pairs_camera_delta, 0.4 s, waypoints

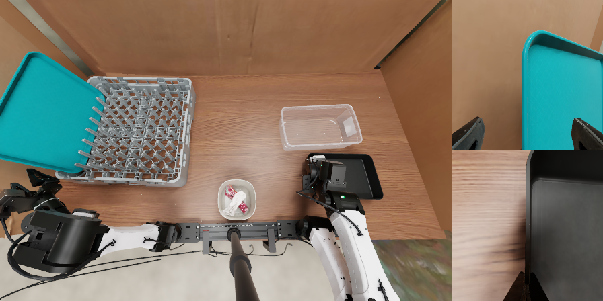R 337 106 721, 15 -14 98, 99 -6 -16, 3. L -630 88 559, -69 -72 5, 73 -69 1, 63. Camera 790, -1 -33 -95

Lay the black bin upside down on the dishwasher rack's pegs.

R: position x=+2 y=-19 z=-29 rotation rx=+2.7 ry=+0.9 rz=+0.2 grip=-3 | L: position x=+7 y=-1 z=+0 rotation rx=+0.6 ry=+1.4 rz=+1.6 grip=+2
